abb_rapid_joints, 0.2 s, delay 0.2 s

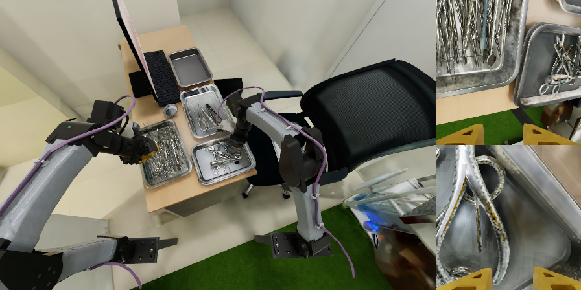R joints 25 134 112 -68 -5 -40, 406 -110 44, -4 8 -100, 90 -42 -7, 22. L joints -8 85 74 -63 22 -39, 299 206 188, 21 -41 -89, 42 -79 46, 21. Camera 48 -9 736, 45 -2 -89, -3 -100 0
T_ROB_R: MoveAbsJ [24.5,134.1,111.7,-67.5,-4.9,-40.2], vmax, fine, tool0;
T_ROB_R: g_MoveTo 21.9;
T_ROB_L: MoveAbsJ [-7.6,84.6,73.9,-63.1,22.2,-38.6], vmax, fine, tool0;
T_ROB_L: g_MoveTo 20.9;

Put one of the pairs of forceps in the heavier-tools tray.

T_ROB_R: MoveAbsJ [25.0,135.3,108.9,-65.2,-4.5,-40.8], vmax, fine, tool0;
T_ROB_R: g_MoveTo 21.0;
T_ROB_L: g_MoveTo 21.4;
